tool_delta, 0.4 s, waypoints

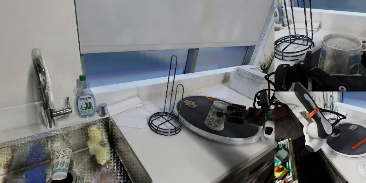R 406 367 622, -80 17 58, 59 1 81, 85. Camera 477, 2 42 91, 100 -5 0

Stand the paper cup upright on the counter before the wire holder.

R473506513499504499499
